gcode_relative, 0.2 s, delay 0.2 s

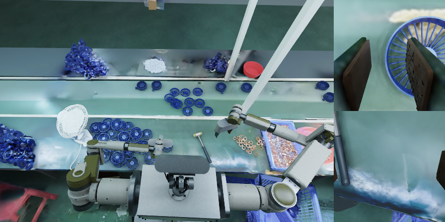R 424 -308 172, 0 0 -100, 35 -94 0, 84. L 385 94 50, 35 0 -94, 0 -100 0, 28. Camera -113 35 1261, 54 2 -84, 4 -100 0

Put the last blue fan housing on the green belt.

T1 G91 G1 X0.0 Y0.0 Z0.0 A0.0 B0.0 C0.0 S83.8
T2 G91 G1 X-0.4 Y-0.3 Z-11.6 A0.0 B0.0 C0.0 S26.7
